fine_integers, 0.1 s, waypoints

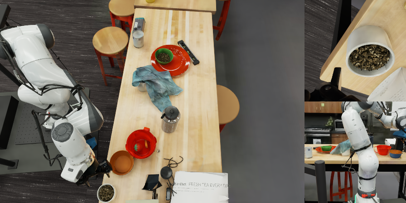R 301 -448 125, 13 -36 -92, 94 34 0, 88. Camera 527 -544 1040, 3 45 -89, 100 -8 0
30140,-44800,12467,16098,22902,-3187,8764

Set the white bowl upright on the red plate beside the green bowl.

31005,-45773,8544,16058,23011,-3104,8800
